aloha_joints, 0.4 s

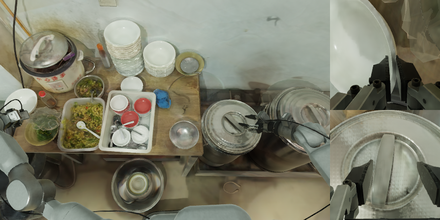R joints -122 -1 77 102 64 -22 -36, 495 -315 102, 49 52 -70, 73 -69 0, 54. L joints -10 -30 25 -19 20 -25 55, 571 816 66, 51 19 -84, -78 -30 -55, 7. Camera 103 88 1095, 42 -1 -91, -3 -100 0
[-0.180, -0.522, 0.430, -0.324, 0.346, -0.431, 0.964, 0.07, -2.122, -0.021, 1.342, 1.775, 1.118, -0.392, -0.626, 0.54]

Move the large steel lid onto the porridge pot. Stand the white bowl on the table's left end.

[-0.167, -0.542, 0.436, -0.289, 0.351, -0.445, 0.935, 0.00, -2.135, -0.040, 1.332, 1.788, 1.127, -0.387, -0.607, 0.55]
